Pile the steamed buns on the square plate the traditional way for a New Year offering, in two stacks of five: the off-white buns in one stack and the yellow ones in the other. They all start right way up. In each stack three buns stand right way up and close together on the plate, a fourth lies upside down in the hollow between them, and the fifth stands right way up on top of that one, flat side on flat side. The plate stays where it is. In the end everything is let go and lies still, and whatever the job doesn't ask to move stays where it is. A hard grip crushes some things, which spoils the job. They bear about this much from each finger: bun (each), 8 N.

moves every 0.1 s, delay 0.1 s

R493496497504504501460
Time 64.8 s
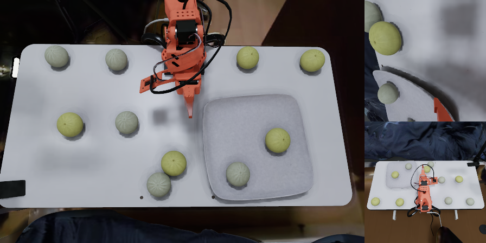C577 R507617280505582444500556583116

R485493494508509502460
R465499494520521502462
R448506494529529498481
R438510503534533493492
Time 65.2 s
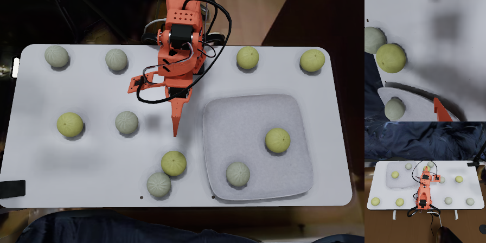C577 R499615277495590456513544589073

R431512512536535486500
R442511516529530485500
R456510518521523486500
R480507512510511492500
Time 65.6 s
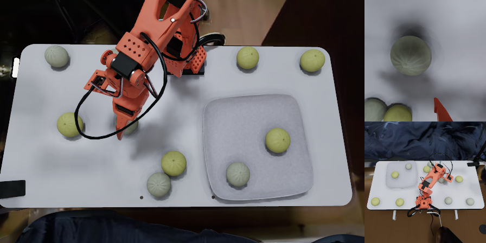C577 R478617279497600492549508587068

R495503505503504497500
R500502503
R500502503
R500502503
R500502503
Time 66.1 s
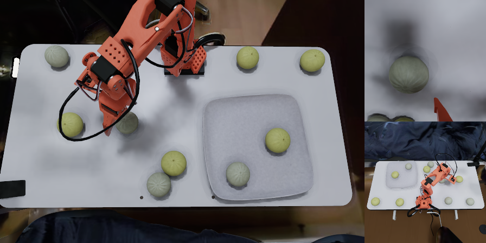C577 R474618281500600497554503584068

R500501502
hold
hold
hold
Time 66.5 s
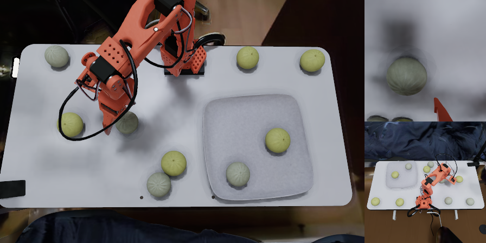C577 R474619281501600498555501584068

hold
R502509499500499500500
R503518497500497500500
R503523498
R502525499
R502519500500499500495
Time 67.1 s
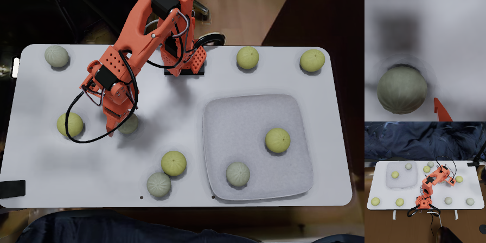C577 R474626281501600498555501584068

R503512500500499500495
R500506497500499500493
R498503495500498501493
R500501496500498500493
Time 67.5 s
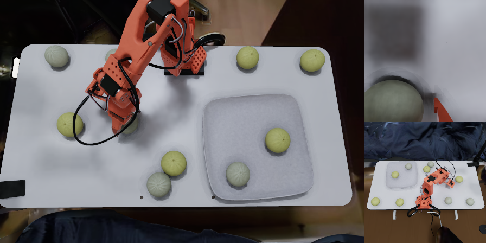C577 R475630282502600499554499584061

R501500498500498500493
R501500498500499500493
R500500498500499500493
R501500498500499500494
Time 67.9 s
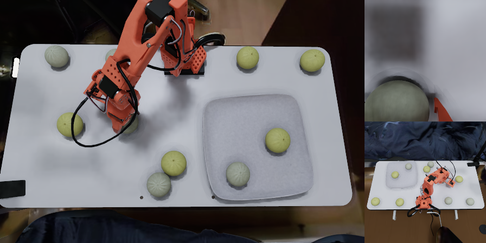C577 R474630281501600499554501584053

R502500499
R502501499
hold
R500494499499499500506
R499488499499500501500
R504480488498494502500
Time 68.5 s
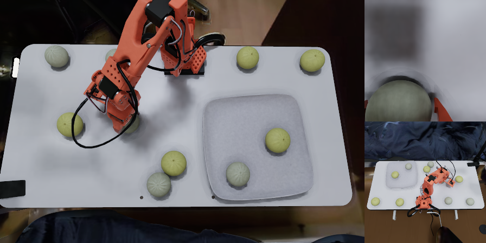C577 R475630281503600501554498584052

R509473476496487503500
R520476467496479503500
R527480464497475503500
R535484466497473502500
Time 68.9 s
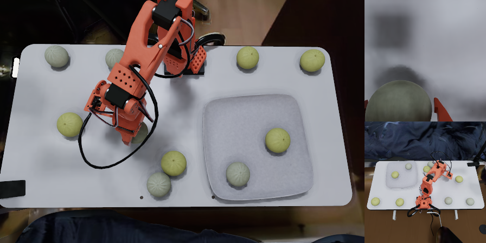C577 R481621272502600499533500594052

R539487469498474502500
R543489473498474501500
R545491476497474501500
R547494483497475501500
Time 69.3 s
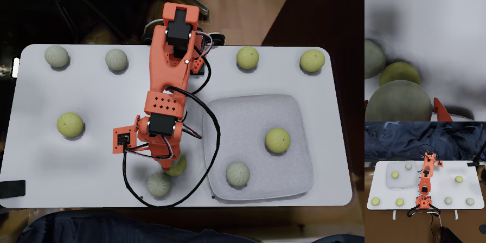C577 R498617260500600499495501600051

R549495487497476501500
R551496491496477500500
R552497493493476499500
R552500500494476499500
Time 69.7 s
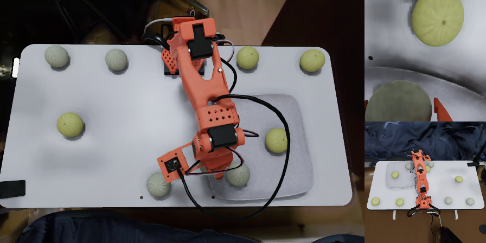C577 R519616256500600496461504592051

R552501504495477499500
R547505507496480499500
R542509510497482499500
R524515506501489501500
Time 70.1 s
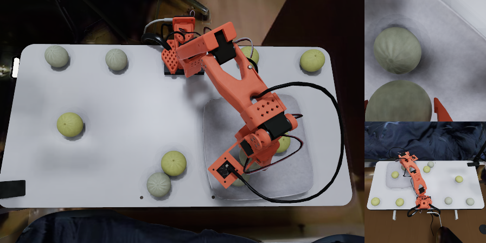C577 R539619259502600493434506575051

R507518501505497503500
R498516496504502502500
R496512492500504500500
R497507493499503499500
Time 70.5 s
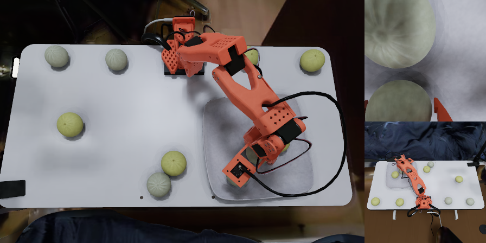C577 R543627261498600500429498571051

R497504494
R498501495499502499514
R498498496499502499508
R498499497499502499505
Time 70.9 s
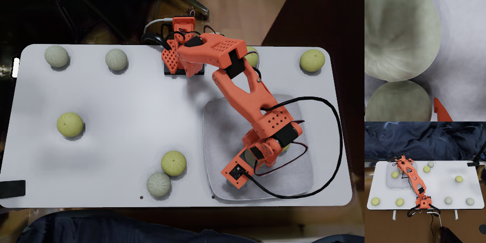C577 R543629260498600499430499571057

R498498496
R498497496
R498498497
R499499498
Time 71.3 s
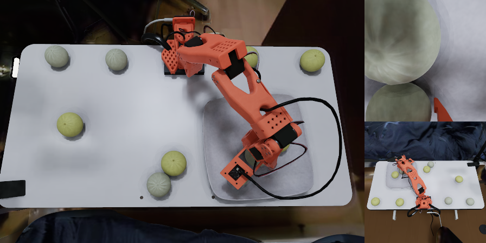C577 R542629259498600499430499572060

R499499498
R500498498
R500499500
hold
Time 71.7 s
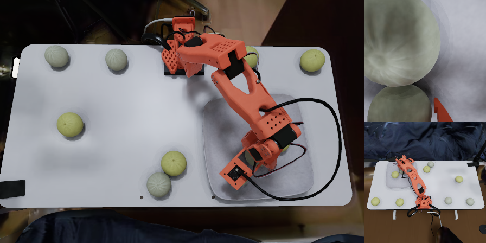C577 R542628259498600499431500572060

hold
hold
hold
R500499501
R500497501
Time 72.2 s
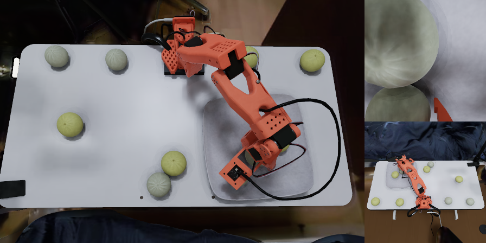C577 R542629259498600499431499572060

R499488501498500499500
R498479501497500498500
R480475487494491497508
R461475475492483497508
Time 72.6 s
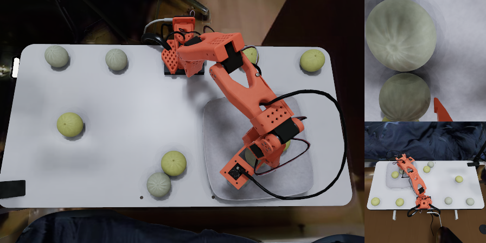C577 R541623258501600494428505570061

R446483472493481500506
R439491473494479503500
R434496477493479505500
R431500483493479507500
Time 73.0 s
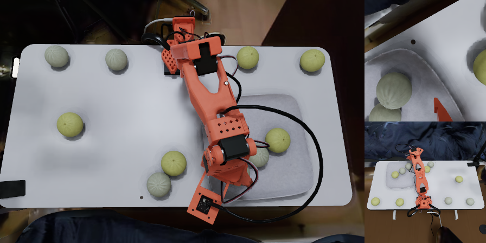C577 R519616247502599483410509542067

R432505492494481509500
R436507499495482510500
R454506504497488508500
R470502504497493506500
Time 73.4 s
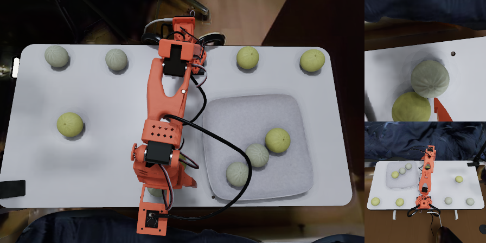C577 R492618243495597475401499514067

R487500502499496503500
R496500501
hold
hold
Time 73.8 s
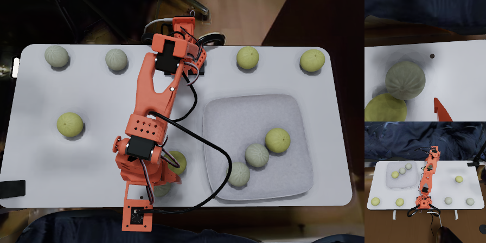C577 R487618244493596473401495509067

R500509500
R499518498
R500524499
R500528499
R500523500503500499495
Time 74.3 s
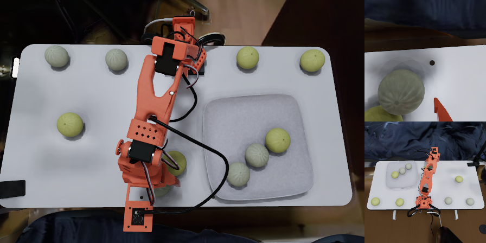C577 R486624242492595470401494509067

R501516502503500499495
R504509500501499500493
R508506499501497500493
R507504500502497500493
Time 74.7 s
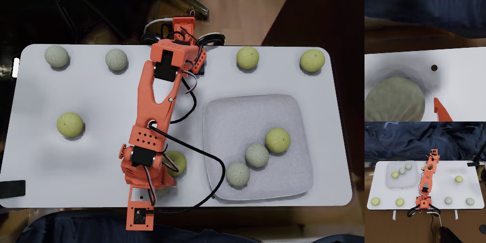C577 R486628242492595471401495509061

R506503500501498500493
R504503501501499500493
R504502500501499500493
R503501500501499500495
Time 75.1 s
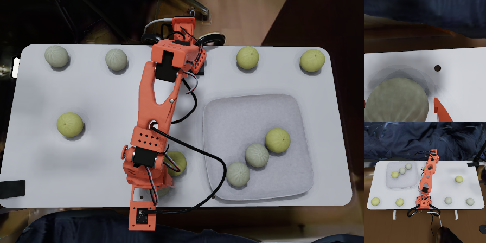C577 R487629242492595471400495508052

R502502501
R501502501
hold
R500493500500500500495
R500486499499500500506
R512478501499496500500
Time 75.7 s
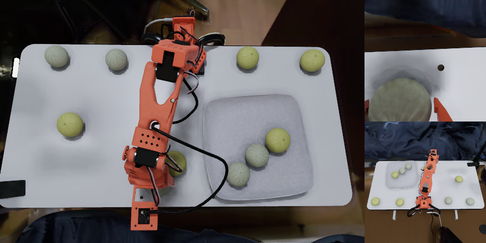C577 R488629242493596473400495507051

R523472501498492500500
R538470503497486500500
R545474508498484500500
R549479512497482500500
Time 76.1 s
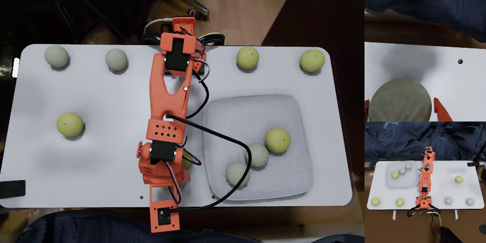C577 R498620244497596472400495494051

R549483514495481500500
R548488519496480500500
R547492523496479499500
R541501525496481499500
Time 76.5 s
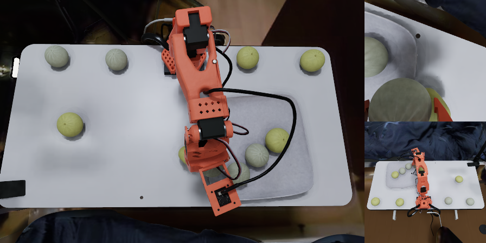C577 R518616252504596472406494466051

R535509525497483499500
R520516514498490500500
R510519503498495499500
R504517498
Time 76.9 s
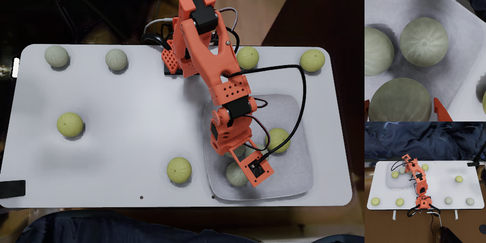C577 R529621259510595471414494449051

R504514499
R504509499
R503506499
R502502499499500500514
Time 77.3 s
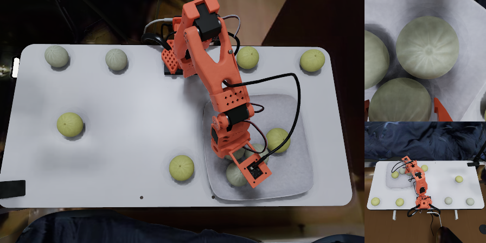C577 R530627259510595471415494448051

R502500499499499500509
R502499500499499500505
R502499500
hold
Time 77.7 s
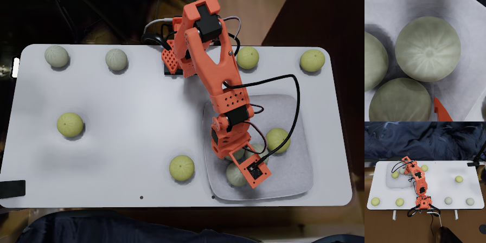C577 R530627258511595471415494448060

R501499499
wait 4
R498499499500502500500
R495499498501503500500
R494488499501504500500
R494478499501504500500
R480477493505522498512
R464480488510540497512
R454490489512547497509
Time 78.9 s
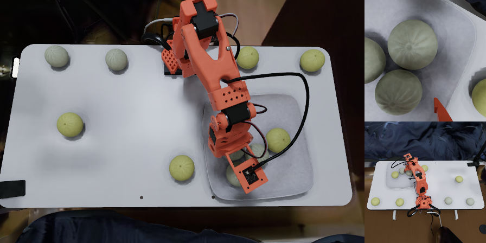C577 R525620257507597475406498466066

R453499491513549497500
R453502496513549497500
R455502499512546497500
R466502501510534498500
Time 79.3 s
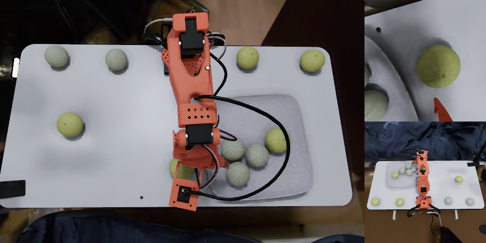C577 R508618254500599490406504533071

R476502502507523499500
R487501502504512499500
R494501501502504500500
R497501502
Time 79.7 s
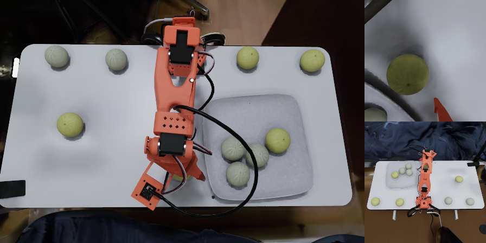C577 R500618254500600496418502557071

R497502502
R497501502
R497501501
R498501502
R498501501
